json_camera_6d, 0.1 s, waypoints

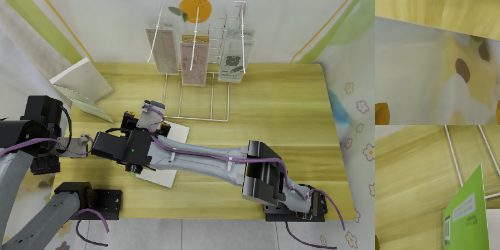R -121 -16 647, -1 -53 85, 93 31 20, 80. L -400 80 611, -46 24 86, 14 97 -20, 69. Camera 749, -2 -34 -94
{"right": {"position": [-0.121, -0.016, 0.647], "rotation": [0.368, -0.790, -0.490, 0.930, 0.309, 0.201], "gripper": 0.080}, "left": {"position": [-0.400, 0.080, 0.611], "rotation": [0.879, -0.026, 0.477, 0.137, 0.970, -0.201], "gripper": 0.069}}

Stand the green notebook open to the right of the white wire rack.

{"right": {"position": [-0.119, -0.017, 0.649], "rotation": [0.360, -0.791, -0.495, 0.933, 0.310, 0.184], "gripper": 0.076}, "left": {"position": [-0.399, 0.079, 0.611], "rotation": [0.878, -0.024, 0.477, 0.131, 0.973, -0.192], "gripper": 0.070}}
